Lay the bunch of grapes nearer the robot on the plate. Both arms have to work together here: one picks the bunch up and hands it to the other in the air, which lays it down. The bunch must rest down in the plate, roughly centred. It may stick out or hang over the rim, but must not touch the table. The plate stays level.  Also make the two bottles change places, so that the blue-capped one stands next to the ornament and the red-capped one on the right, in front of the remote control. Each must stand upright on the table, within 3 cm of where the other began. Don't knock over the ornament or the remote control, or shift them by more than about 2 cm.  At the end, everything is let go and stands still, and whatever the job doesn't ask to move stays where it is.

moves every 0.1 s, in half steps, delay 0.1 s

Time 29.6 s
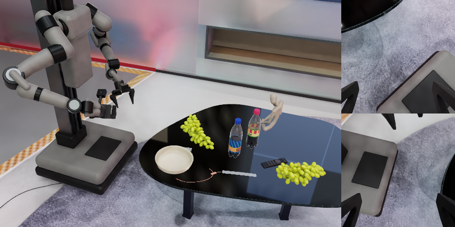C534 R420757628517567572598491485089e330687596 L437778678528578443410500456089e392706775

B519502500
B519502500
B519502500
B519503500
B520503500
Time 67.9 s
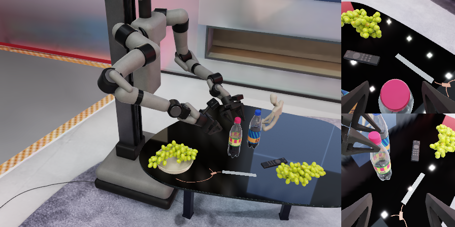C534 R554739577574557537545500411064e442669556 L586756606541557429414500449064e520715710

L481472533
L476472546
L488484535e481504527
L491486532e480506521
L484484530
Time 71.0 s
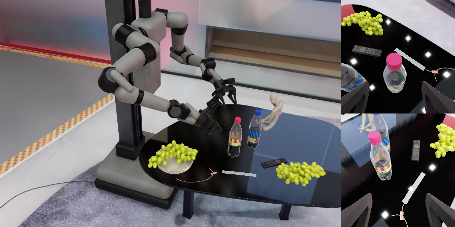C534 R554739577574557537544500410064e442668556 L576741620541557429413499450064e513714725

hold
hold
hold
hold
hold
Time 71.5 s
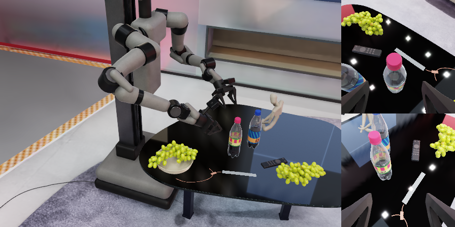C534 R554739577574557537544500410064e442668556 L576741620541557429413499450064e513714725

done
